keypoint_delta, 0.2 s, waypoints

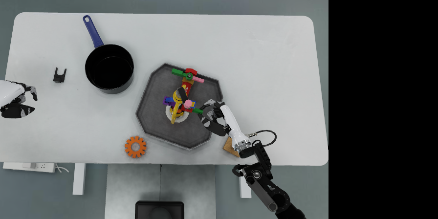R 113 897 217, -94 -6 32, 32 4 95, 14, tips -54 120 196, -56 172 188, -64 128 153, -84 130 144, -104 131 134. L -390 845 228, 63 76 -12, 19 0 98, 21, tips 38 129 191, 45 180 195, 56 131 159, 76 135 150, 96 137 141. Camera 993, 0 97 24, 100 0 0

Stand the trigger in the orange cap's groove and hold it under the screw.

R485497506504499514495498487t500500500i500500500 L500500500501500505499500495t500501500i500500500
